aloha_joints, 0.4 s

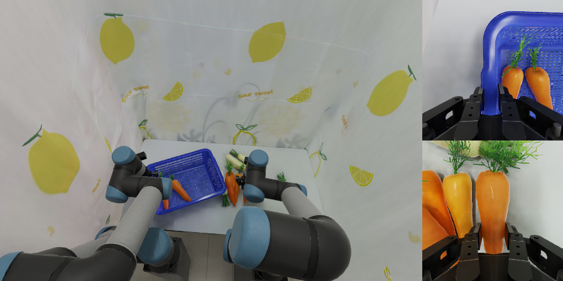R joints -188 -97 147 -139 -90 2, 313 -137 53, -1 0 -100, -16 -99 0, 30. L joints -180 -110 147 -130 -97 -24, 278 331 100, 5 -12 -99, 40 -91 14, 17. Camera -132 32 1089, 57 2 -82, 7 -100 2
[-3.147, -1.924, 2.574, -2.275, -1.696, -0.421, 0.20, -3.274, -1.696, 2.564, -2.432, -1.569, 0.029, 0.35]

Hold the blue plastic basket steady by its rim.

[-3.147, -1.924, 2.574, -2.275, -1.696, -0.421, 0.00, -3.274, -1.744, 2.542, -2.362, -1.569, 0.029, 0.00]
